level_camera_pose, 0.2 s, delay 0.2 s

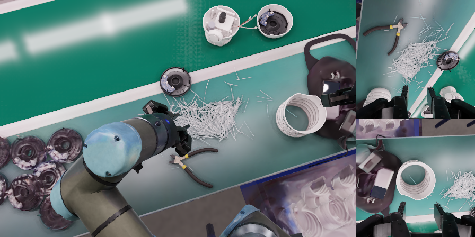R 368 740 264, -14 96 24, -97 -8 -25, 46. L 3 740 203, 33 86 38, -63 -10 77, 32. Camera 1000, 0 96 28, 100 0 0
R592685316486596524403492475046 L501685301533586538437490577032

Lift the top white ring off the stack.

R599696318486598517404491474035 L531696307540587529462487592019
